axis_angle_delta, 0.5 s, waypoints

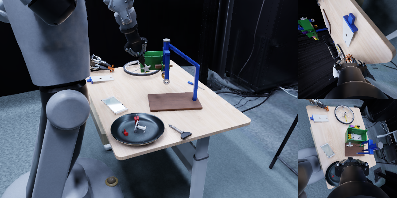R 330 22 224, 35 10 -93, 91 -28 31, 0. L 292 523 32, 89 -29 -36, -20 47 -86, 33. Camera -24 -905 628, 33 81 -49, 93 -38 -1

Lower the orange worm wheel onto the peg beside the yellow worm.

right rotation: -0.67 -0.39 0.63 0.1
left position: -0.2 0.1 -0.1; rotation: 0.99 0.10 -0.09 0.5; gripper: 0.3
